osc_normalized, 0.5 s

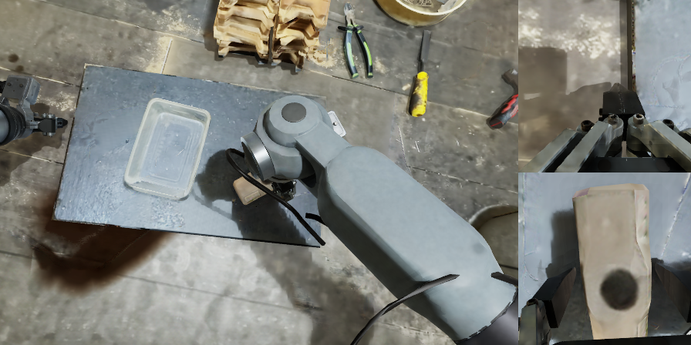R 435 3 44, 3 -3 -100, -77 -64 0, 77. L 459 445 21, 39 -4 -92, 11 -99 9, 0. Camera 292 64 699, 22 -6 -97, 20 -97 10

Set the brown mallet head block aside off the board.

[-0.008, 0.010, 0.001, 0.000, -0.002, -0.003, 0.77, -0.002, -0.003, 0.000, 0.000, 0.000, 0.000, 1.00]
